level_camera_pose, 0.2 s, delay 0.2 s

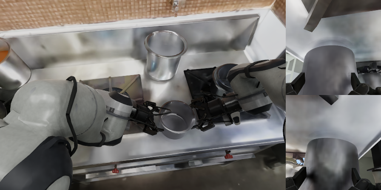R 208 759 331, -80 59 -11, 16 4 -99, 87. L 92 768 325, 80 60 1, 1 -3 100, 88. Camera 855, 0 85 52, 100 0 0
R552690333420559489516504401087 L523692331580560501501497600088

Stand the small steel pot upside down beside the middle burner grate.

R540684330417556499517524404088 L522682329582555513502474597088
